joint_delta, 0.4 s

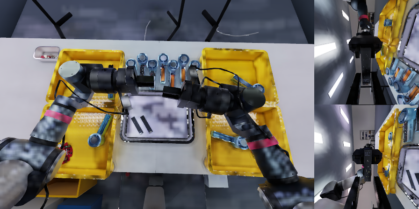R joints -17 -27 9 -95 -117 64 -97, 296 -31 234, 16 99 0, 0 0 -100, 28. L joints -33 24 -8 -77 114 76 -83, 334 14 232, 1 -100 -1, 0 1 -100, 19. Camera 137 -11 622, 28 1 -96, 3 -100 0

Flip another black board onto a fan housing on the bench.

R488515517502517477510499 L500500501500501500499481
